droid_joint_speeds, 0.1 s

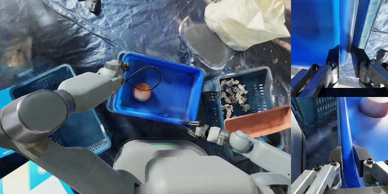R joints -99 12 2 128 12 6 -12, 164 -68 290, 22 80 -56, 97 -19 12, 18. L joints 123 52 -46 -108 42 -2 17, 489 234 291, 40 -14 -91, 19 98 -7, 17. Camera 297 218 1253, 1 -11 -99, 0 -99 11

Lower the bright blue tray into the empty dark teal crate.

[0.06, 0.20, -0.06, -0.14, -0.11, 0.01, -0.11, 1.00, 0.15, 0.03, -0.02, 0.06, 0.02, 0.08, -0.01, 1.00]
